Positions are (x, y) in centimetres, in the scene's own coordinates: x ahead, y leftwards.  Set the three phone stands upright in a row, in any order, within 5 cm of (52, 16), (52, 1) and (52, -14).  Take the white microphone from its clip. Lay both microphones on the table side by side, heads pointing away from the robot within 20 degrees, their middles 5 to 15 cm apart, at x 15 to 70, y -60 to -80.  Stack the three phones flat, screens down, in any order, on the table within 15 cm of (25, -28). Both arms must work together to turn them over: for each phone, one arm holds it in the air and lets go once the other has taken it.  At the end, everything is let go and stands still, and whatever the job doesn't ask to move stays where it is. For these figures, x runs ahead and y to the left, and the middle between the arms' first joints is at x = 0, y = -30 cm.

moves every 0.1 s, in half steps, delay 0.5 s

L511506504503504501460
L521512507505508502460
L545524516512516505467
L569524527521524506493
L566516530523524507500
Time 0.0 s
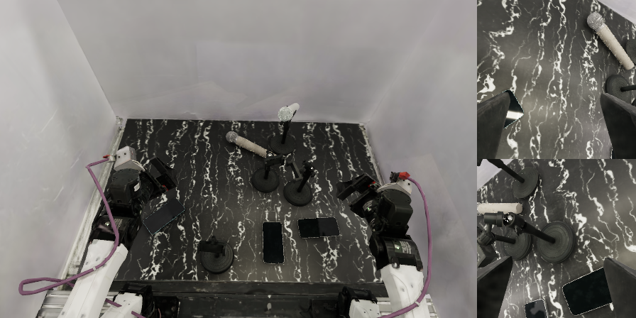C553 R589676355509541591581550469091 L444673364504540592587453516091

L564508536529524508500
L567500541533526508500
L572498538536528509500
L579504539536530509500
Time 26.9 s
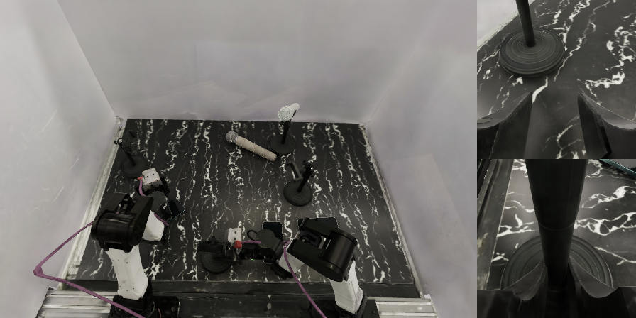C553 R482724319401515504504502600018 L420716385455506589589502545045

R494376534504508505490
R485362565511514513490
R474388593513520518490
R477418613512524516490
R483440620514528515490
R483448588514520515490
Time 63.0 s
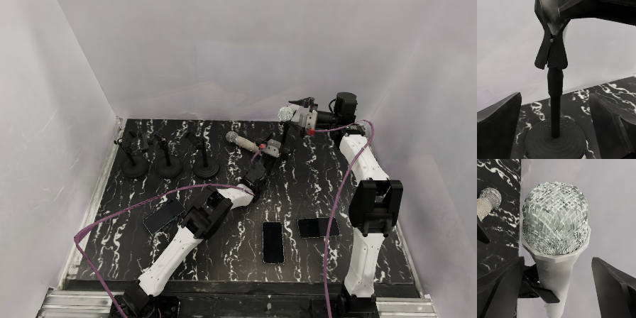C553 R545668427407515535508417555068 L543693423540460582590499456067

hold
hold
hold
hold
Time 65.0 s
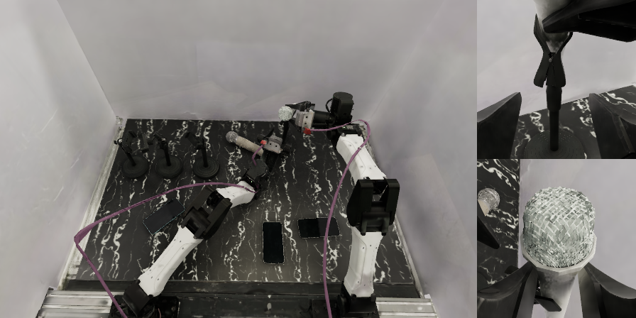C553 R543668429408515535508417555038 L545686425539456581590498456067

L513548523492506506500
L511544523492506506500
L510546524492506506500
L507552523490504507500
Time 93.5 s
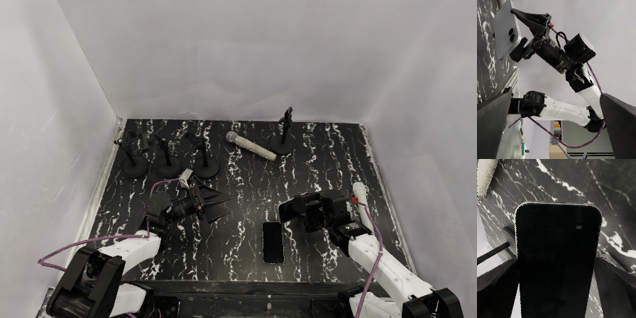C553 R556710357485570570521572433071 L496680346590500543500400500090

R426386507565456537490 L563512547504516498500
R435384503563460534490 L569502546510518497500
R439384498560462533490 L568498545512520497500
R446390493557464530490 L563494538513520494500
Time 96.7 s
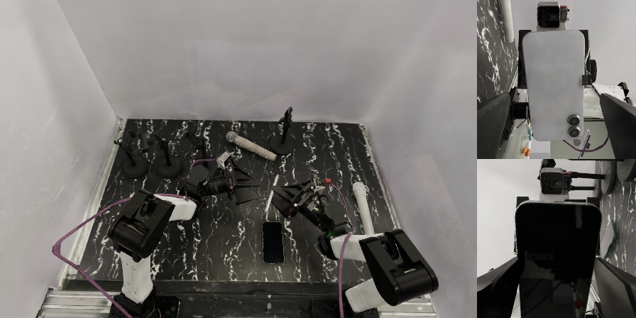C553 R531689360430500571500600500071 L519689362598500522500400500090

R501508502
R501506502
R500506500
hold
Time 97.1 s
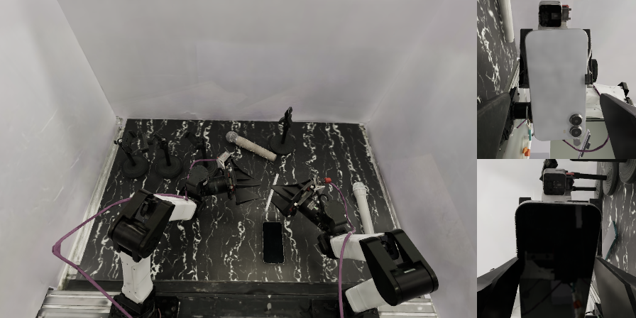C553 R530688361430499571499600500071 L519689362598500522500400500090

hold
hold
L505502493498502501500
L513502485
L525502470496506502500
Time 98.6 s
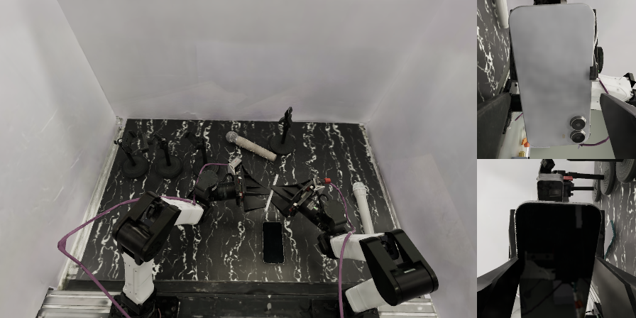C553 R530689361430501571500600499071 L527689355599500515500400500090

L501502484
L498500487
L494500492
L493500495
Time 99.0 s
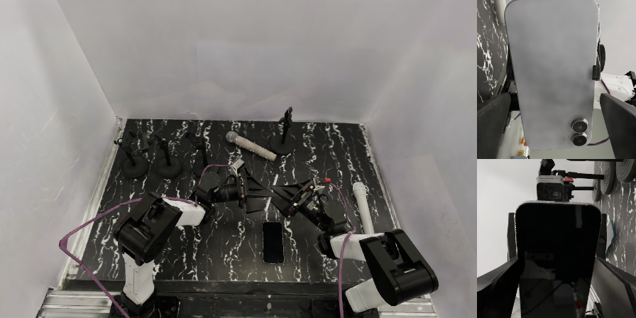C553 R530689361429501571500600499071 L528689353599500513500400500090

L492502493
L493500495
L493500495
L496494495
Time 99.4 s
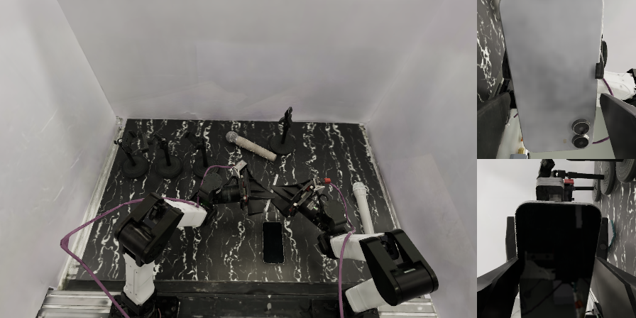C553 R530689361429501571500600499071 L530689351599500512500400500090

L496488497
L497486499
L500488500
L500494500
hold
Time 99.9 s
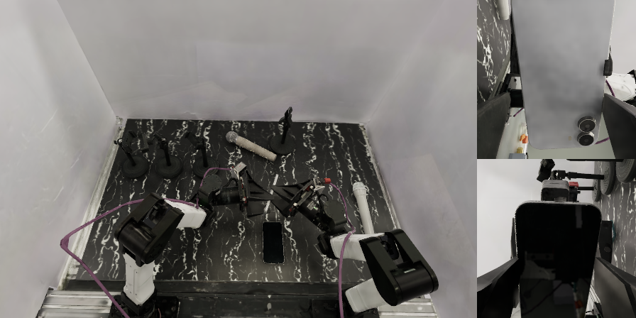C553 R530689361430501571500600499071 L529691351599501512501400503090

hold
hold
L501502502499500503460
L501502502499500503460
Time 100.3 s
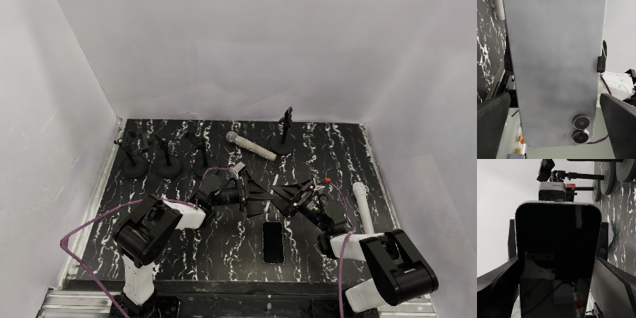C553 R530689361430501571500600499071 L529689350599500513500400502090

L501502502499500503460
L500504500499500503460
L501504502499500503460
L501504502499500503460
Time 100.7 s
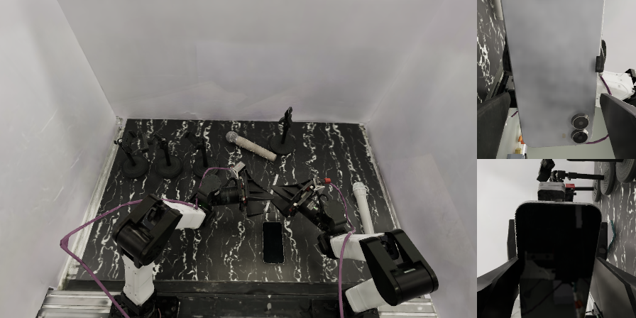C553 R530689361430501571500600499071 L529689350599500513499400502085

hold
hold
hold
hold
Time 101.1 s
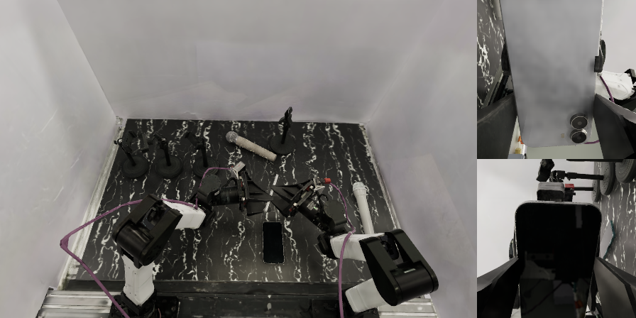C553 R530689361430501571500600499071 L529689350599500513499400502071

hold
hold
hold
hold
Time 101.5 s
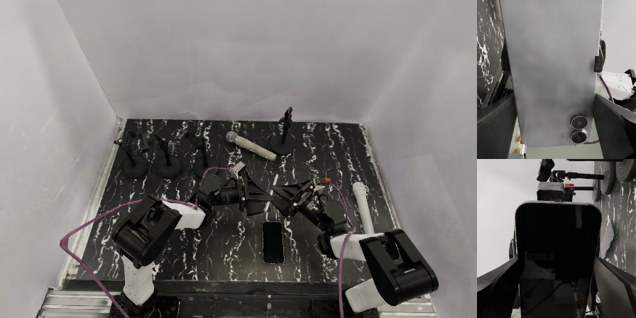C553 R530689361430501571500600499071 L529689350599500513500400503071

hold
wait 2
L500504500
hold
R499500498500498500520
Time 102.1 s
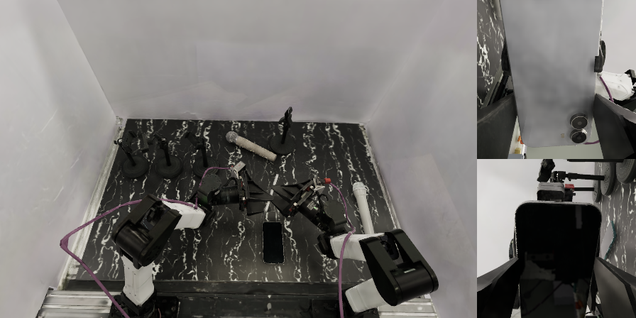C553 R530689361430501571500600499071 L529688350599500513500400502071

R499502498500498500520
R500500500500500500519
R500504500 L500492500
L500490500
R500504500 L500490500
R500504500 L500490500
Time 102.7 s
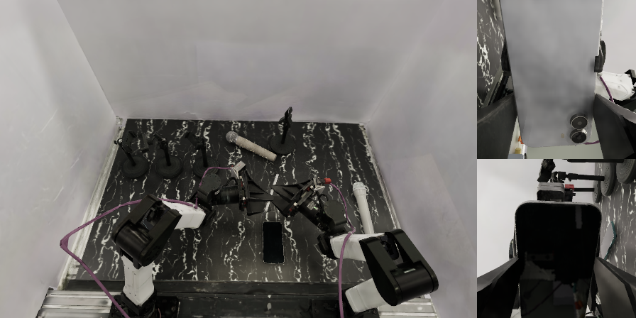C553 R531689361430500571500600500080 L529689351599501513501400503071

R509504505498502501500 L500490500
R519504511498506501500 L500490500
R544504526498514501500 L491494509503498496490
R568506538496522500500 L481498516503494501490
R561508535496520500500 L481500516503494501490
R555512531494518501500 L471516510505492515490
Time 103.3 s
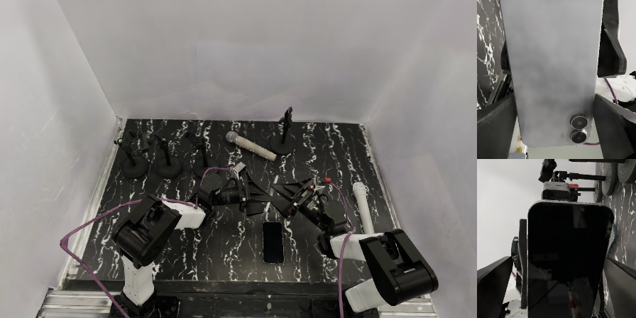C553 R530689361430500571500600500090 L529690350599503513502400503071

R545512525494514501500 L460528504507490528490
R536512520494512501500 L449542491509488542490
R528512516494508501500 L446542480514490551490
R512512507494504501500 L445548473514490556490
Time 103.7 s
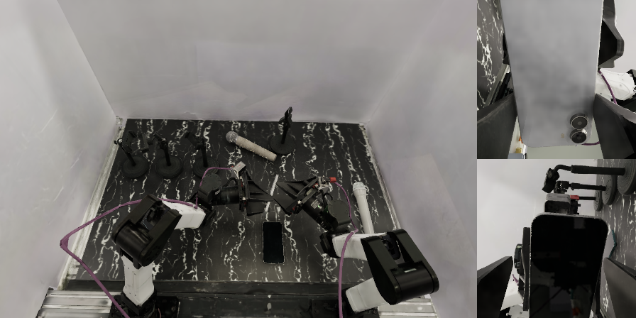C553 R536688364434498575499600502090 L529689351599502513501400503071

R509512505494502501500 L445562469512492561490
R509512505493502499500 L444576467508492563490
R509512505493502499500 L445580465506492566490
R507512505493502499500 L448574465507492565490
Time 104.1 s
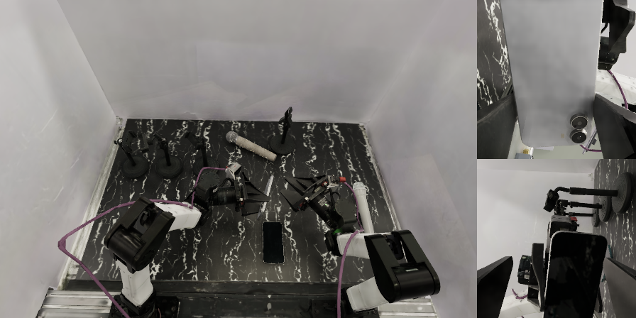C553 R542687367440498580499600502090 L525693352598513517512401502071

R504512505494502501500 L451562464507494565490
R502510504494502501500 L457546467510496562490
R501508502 L460534477512496561490
R501506502 L464520486513496558490
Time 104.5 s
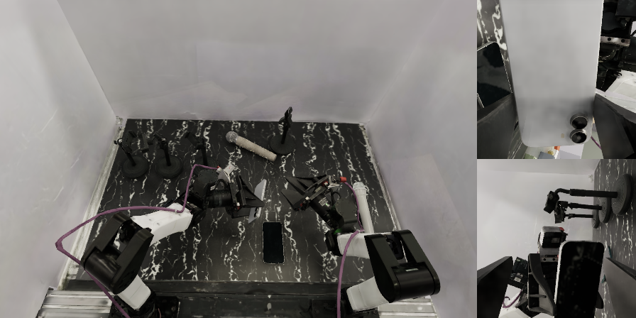C553 R542687368440498580499600502090 L519698350591534525536407497071

L466514490513496558490
L464510491511494559490
L464510491512494561490
L464512491510492562490
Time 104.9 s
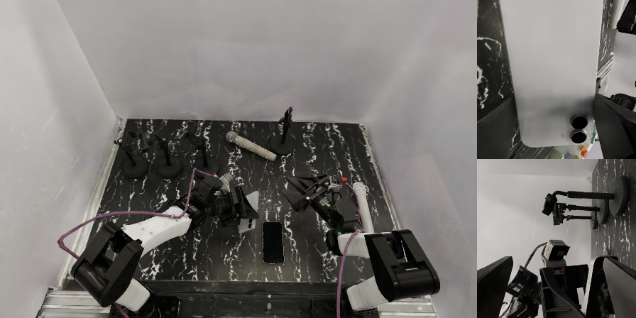C553 R543689368441499581500600501090 L513708345576559528562422498071

L463518492506492564490
L461524492504492567490
L454526493505490569490
L454528491505490569490
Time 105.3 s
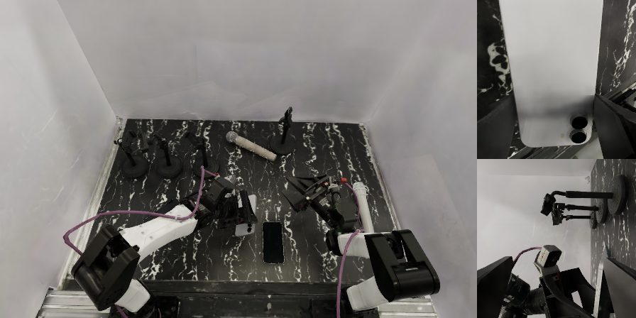C553 R543689368441500581499600499090 L511711343557575533580440496071

L451526491506490566490
L452548492503490556490
L453562494502490546490
L455566495501490535490
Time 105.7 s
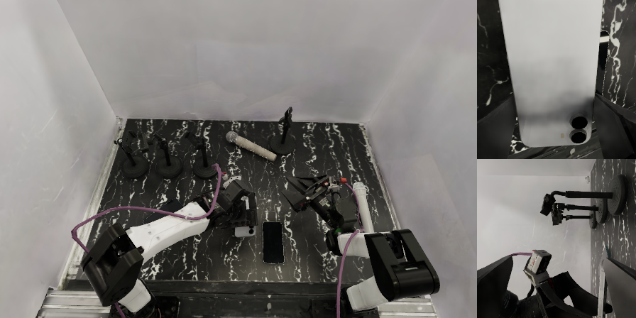C553 R543689368441500581499600499090 L511711343537585538592462496071

L462558494501492529490
L468542493502494521490
L470538493502496517490
L471538492501498515490
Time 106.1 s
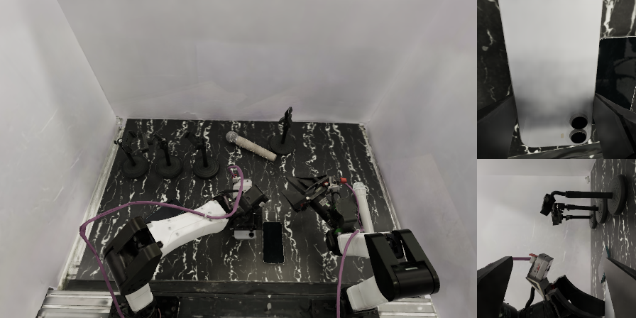C553 R543689368441500581499600499090 L509716342514590541599486497071

L471538492500498513490
L471538492500498513490
L473536491500498513490
L474534493500498513490
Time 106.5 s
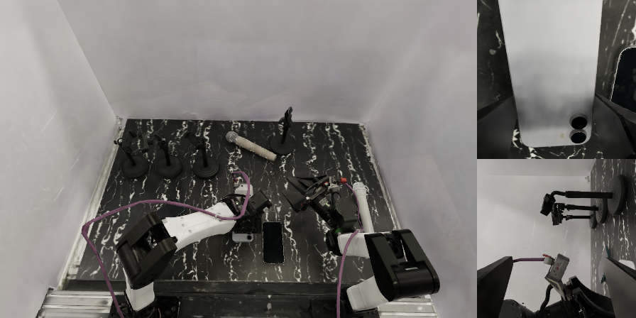C553 R543689368441500581499600499090 L508723342506591542600494500071

L474532493500498513490
L473532491500498513490
L471526490500498513490
L471520490498498514490
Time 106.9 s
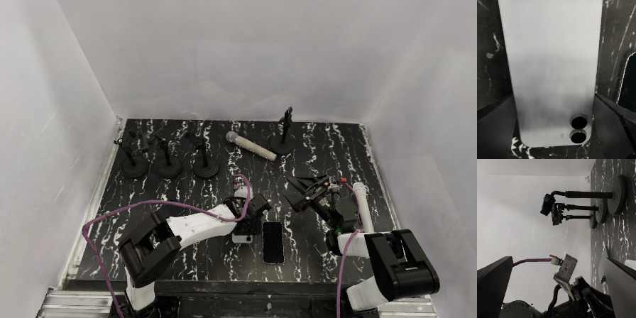C553 R543689368441500581499600499090 L507727342505591542600494500071

L471516490498498514490
L472514489498498514490
L472514489498498514490
L473512491500498513490
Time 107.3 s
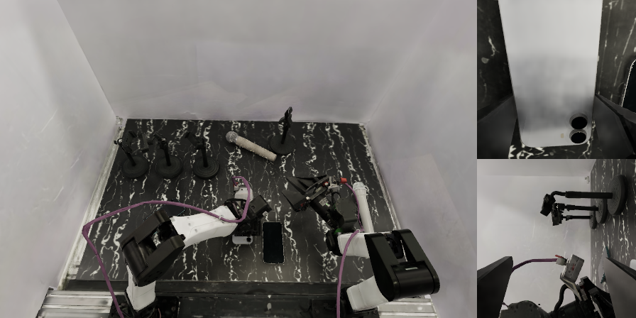C553 R543689368441500581499600499090 L507730343505590543600494500071

L473512491497500512490
L475512490496500511490
L480508492497500508490
L487504495
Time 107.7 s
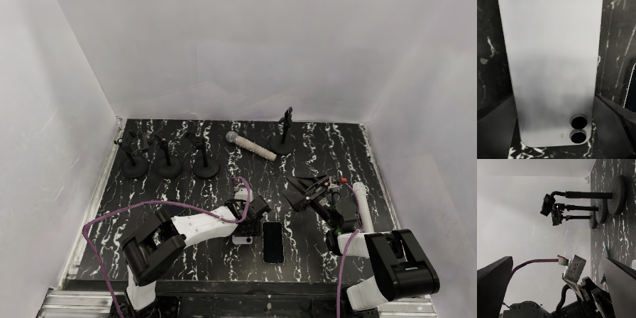C553 R543689368441500581499600499090 L507730343505590543600495500071

L492502497
hold
hold
L497500499500500500520
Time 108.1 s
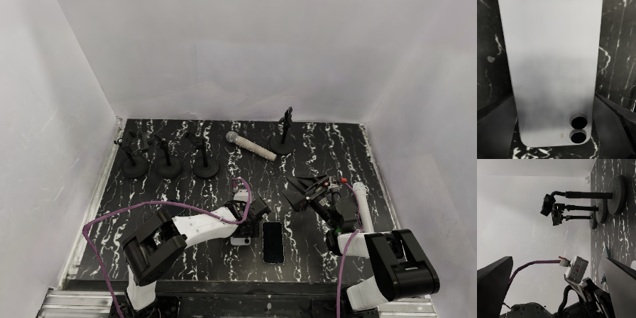C553 R543689368441500581499600499090 L505731342501590543600498501071

L500500500500500500520
L499500498500500500519
hold
hold
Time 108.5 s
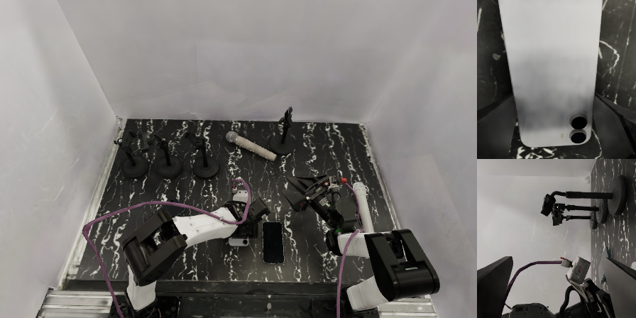C553 R543689368441500581499600499090 L504732341500591542600500501071

hold
hold
L504486500500500496500
L507470501503500492500
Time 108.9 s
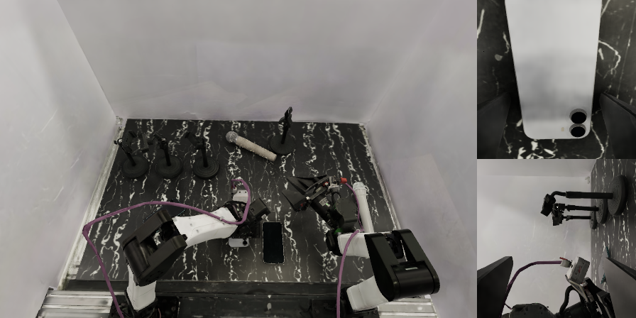C553 R543689368441500581499600499090 L504732342499590543600500501090

L510442506508502485500
L512412510514502478500
L492396524516512474500
L469396533516522474500
L442432537510530484500
L431462545505536493500
L432484544502542499500
L461490530502538499500
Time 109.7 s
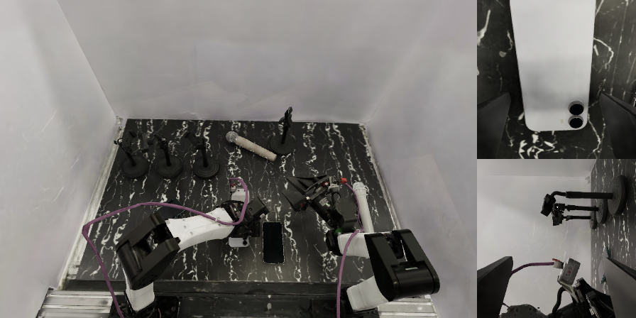C553 R543689368441500581499600499090 L504726342504589546600496500090

L462488527504540498500
L459482531505542497500
L442482537507544497500
L453482536507536497500
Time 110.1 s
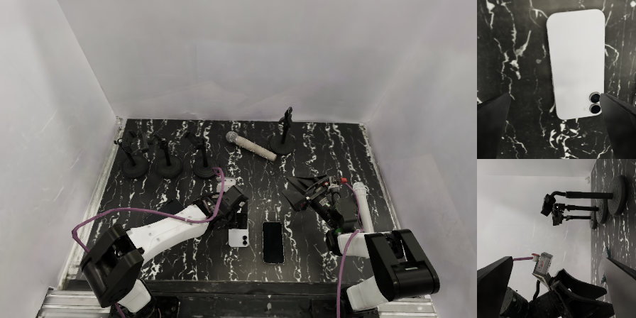C553 R543689368441500581499600499090 L493717347512586549599490492090

L456484533510538497500
L455484531510544497500
L441486535511546499500
L452482534512536497500
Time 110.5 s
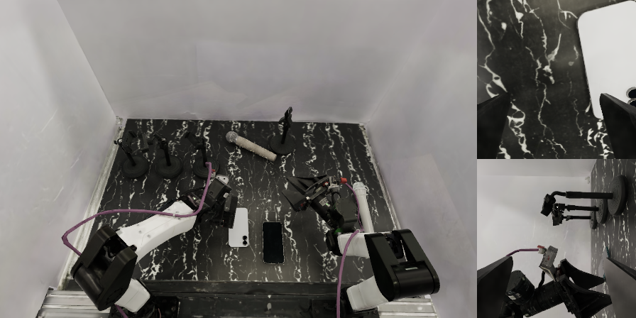C553 R543689368441500581499600499090 L483718349516588544597494478090

L455484531514538497500
L454486529515542499500
L438486532518546500500
L454482533517536498500
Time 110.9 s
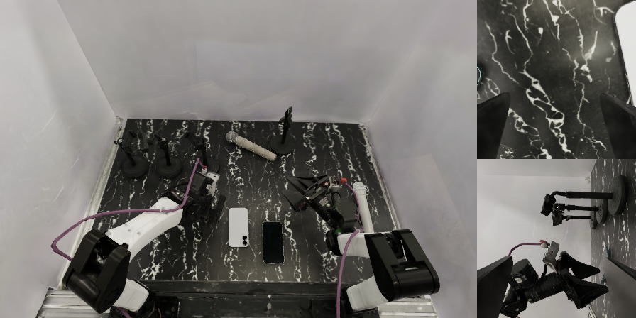C553 R543689368441500581499600499090 L472719353518589542594497466090

L458484532520538499500
L464484531520540499500
L459484529520538499500
L458482532519532498500
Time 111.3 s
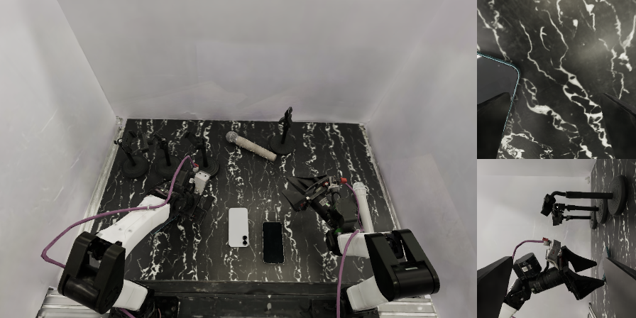C553 R543689368441500581499600499090 L461720355521589540589500454090

L476482527518530496500
L485482525518528496500
L489484523515524495500
L491484522515522495500
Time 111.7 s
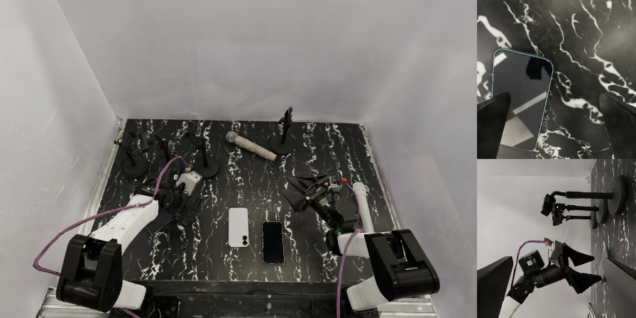C553 R543689368441500581499600499090 L451721357522589540582505443090

L492482524514518493500
L495484522514518493500
L495484522513516494500
L495484522513516494500
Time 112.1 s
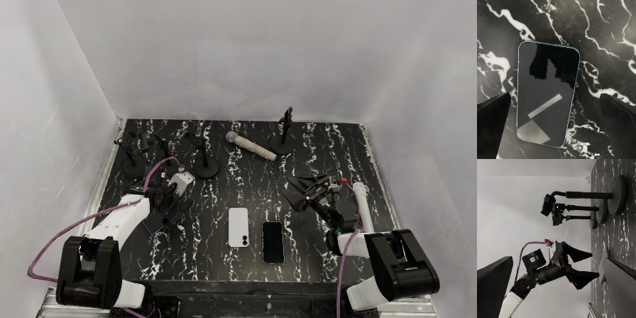C553 R543689368441500581499600499090 L444721359524588540576509436090

L497486521512514492500
L502486519512512492500
L507486519509510491500
L511486517509508491500
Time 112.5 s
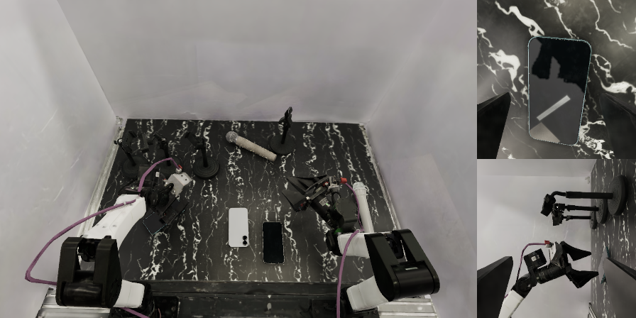C553 R543689368441500581499600499090 L441721359525588541572511432090

L512486516509506491500
L512486516508506489500
L512486516508506489500
L511488517507506492500
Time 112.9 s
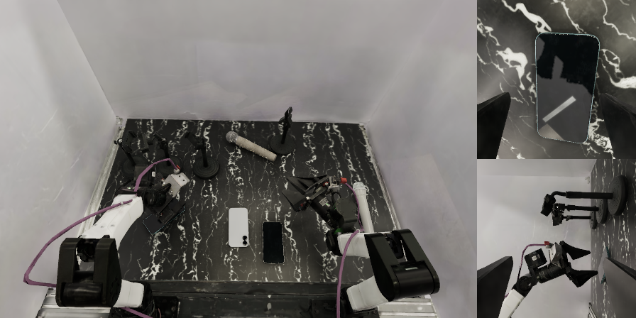C553 R543689368441500581499600499090 L439721360526587541570513430090

L507488514506504495500
L506490513505502497500
L503492510
L500492509
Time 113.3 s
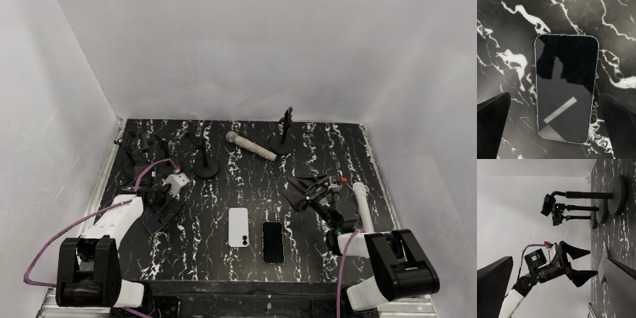C553 R543689368441500581499600499090 L439721360527587542569513429090

L498494505
L498494505
L498494505
L498494505
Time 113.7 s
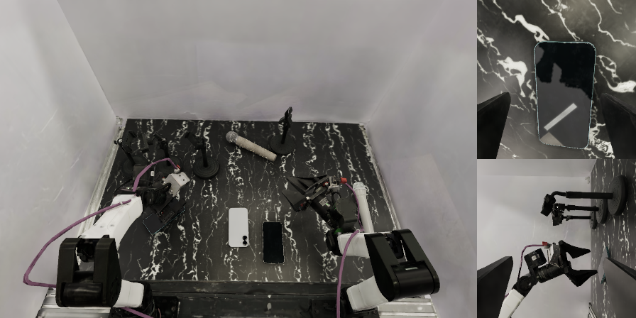C553 R543689368441500581499600499090 L440720361530585543568512428090

hold
hold
hold
hold
hold
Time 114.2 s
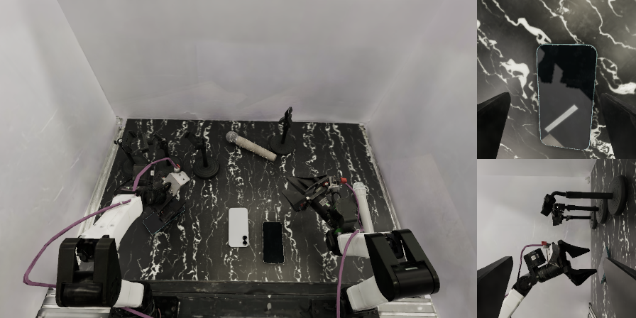C553 R543689368441500581499600499090 L440719362531585544568513428090

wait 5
L498512496496500500500
L498520492491500500500
L498538487487500500500
L499550485482498500500
L500554482479498499500
L500548482482498500500
L499536485487500500500
L500528487488500499500
